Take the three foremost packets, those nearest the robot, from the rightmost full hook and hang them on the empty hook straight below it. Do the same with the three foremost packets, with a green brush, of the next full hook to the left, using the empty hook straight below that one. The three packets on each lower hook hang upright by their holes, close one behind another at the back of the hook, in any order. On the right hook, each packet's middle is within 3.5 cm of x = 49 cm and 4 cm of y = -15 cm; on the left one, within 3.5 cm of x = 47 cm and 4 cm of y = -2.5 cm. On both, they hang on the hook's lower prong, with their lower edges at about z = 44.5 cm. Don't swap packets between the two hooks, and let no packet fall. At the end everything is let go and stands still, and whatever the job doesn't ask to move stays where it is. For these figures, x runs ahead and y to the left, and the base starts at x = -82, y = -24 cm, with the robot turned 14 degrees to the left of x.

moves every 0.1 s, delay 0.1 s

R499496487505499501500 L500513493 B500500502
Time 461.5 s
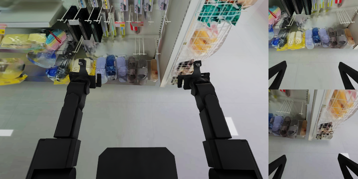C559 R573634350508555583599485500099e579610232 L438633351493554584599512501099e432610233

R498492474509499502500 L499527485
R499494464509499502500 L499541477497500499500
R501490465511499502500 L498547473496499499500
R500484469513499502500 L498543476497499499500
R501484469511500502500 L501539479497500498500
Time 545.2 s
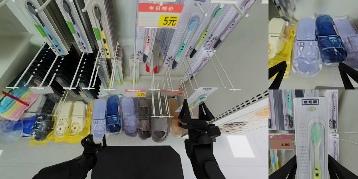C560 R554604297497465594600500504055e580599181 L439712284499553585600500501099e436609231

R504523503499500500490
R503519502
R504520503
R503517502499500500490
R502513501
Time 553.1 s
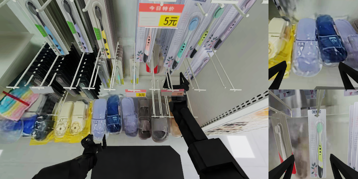C560 R552624345495468594600502507068e574610229 L439712284499553585600500501099e436609231

R513493462
R513500457
R513496460501501497500
R512492463502500497500
R511492477502500497500
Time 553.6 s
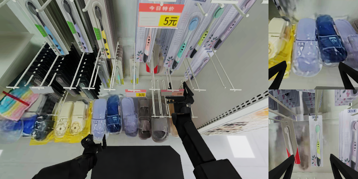C560 R552624328495468594600503506068e576609214 L439712284499553585600500501099e436609231

R511495476501500497500
R511493471502501497500
R511495460501501496500
R510499473500500497500
R510493476501500497500
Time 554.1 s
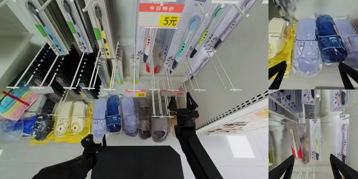C560 R553624313495468595600503506068e577607201 L439712284499553585600500501099e436609231

R510486473503500497500
R509489466501500497500
R509486467499500497500
R509471472502500497500
R508453481503499497500
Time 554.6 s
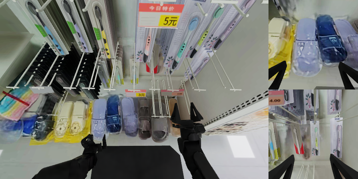C560 R554618299496468595600503506068e579602187 L439712284499553585600500501099e436609231

R506447487502499497500
R505435494504499497500
R505431497504499497500
R505429497505499497500
R504430497505499497500
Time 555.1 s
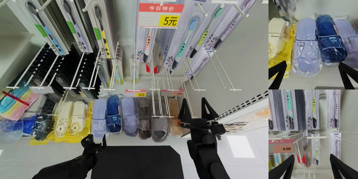C560 R554597297495470595600503507068e581597179 L439712284499553585600500501099e436609231

R503431496504499498500
R503431496504500498500e505498500
R503436499504500497500e504503507
R502440503505500498500
R502447513506500498500
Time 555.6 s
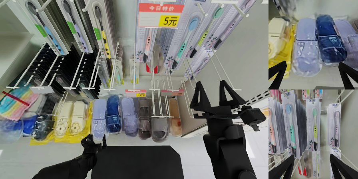C560 R554571297494471595600502507068e582597180 L439712284499553585600500501099e436609231

R502454520505500498500
R502469528504500498500
R502480530504500499500
R503491529
R503500526
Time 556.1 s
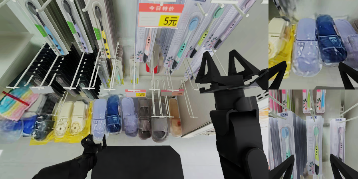C560 R553555309493466594600501508068e582605199 L439712284499553585600500501099e436609231

R503501521
R502502517
R502502514
R502502512
R502501510
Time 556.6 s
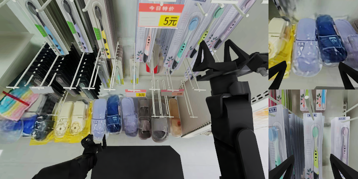C560 R554555318493466594600501508068e582607209 L439712284499553585600500501099e436609231

R502500509
R502500509
R502500509
R502501507
R502501504
